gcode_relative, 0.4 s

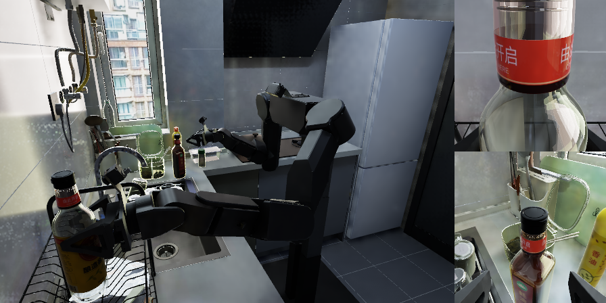R 451 -439 230, 83 -52 -21, -53 -85 0, 62. L 819 443 359, 100 0 -10, 0 -100 0, 62. Base. Camera 687 893 649, -29 -89 -34, -95 31 0

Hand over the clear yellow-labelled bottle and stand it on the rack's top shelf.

T1 G91 G1 X0.0 Y0.0 Z0.0 A0.0 B0.0 C0.0 S62.8
T2 G91 G1 X-1.5 Y1.6 Z8.5 A0.2 B-0.9 C0.0 S79.1
